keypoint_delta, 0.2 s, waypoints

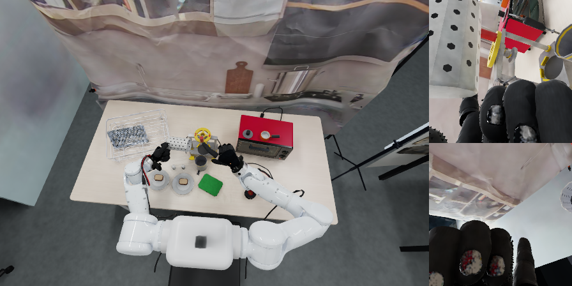R 15 939 471, -65 48 59, 36 88 -32, 87, tips -55 -94 194, -52 -223 194, -4 -127 90, 6 -125 86, 10 -126 69. L -203 1027 520, 85 -50 18, 26 69 68, 63, tips -50 114 192, -38 192 188, -11 134 94, -1 132 79, 10 126 67. Camera 1305, 1 89 46, 100 -1 0

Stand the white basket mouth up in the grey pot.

R500500500498497501501505498t500500500i501500500 L531505480478451476497512534t500500500i500500500
